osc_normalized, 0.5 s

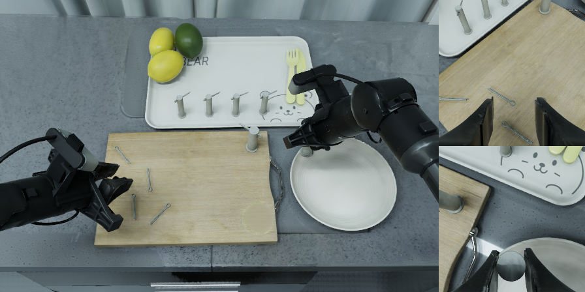R 393 -136 95, 33 23 -91, 46 -88 -6, 19. L 278 182 139, 54 -51 -67, -69 -72 -1, 29. Camera 5 11 705, 51 2 -86, 3 -100 -1

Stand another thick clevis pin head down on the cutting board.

[-0.115, 0.368, 0.035, -0.076, -0.086, -0.200, 1.00, 0.000, 0.000, 0.000, 0.000, 0.000, 0.000, 0.42]
